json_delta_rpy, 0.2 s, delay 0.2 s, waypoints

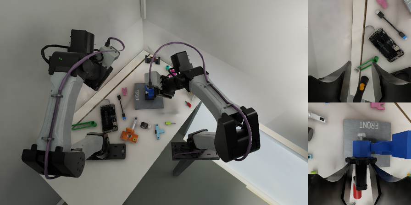R 232 -39 130, 15 72 -68, 97 3 24, 29. L 216 204 244, 50 -5 -86, -56 -78 -28, 36. Camera -192 -8 837, 47 -2 -88, -2 -100 1

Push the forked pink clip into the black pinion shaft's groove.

{"right": {"position": {"x": -7.3, "y": -18.3, "z": 21.6}, "rotation": {"roll": -0.4, "pitch": 0.1, "yaw": -0.5}, "grip": 0.35}, "left": {"position": {"x": 0.3, "y": -0.6, "z": 0.4}, "rotation": {"roll": -0.2, "pitch": -0.2, "yaw": -0.5}, "grip": 0.40}}
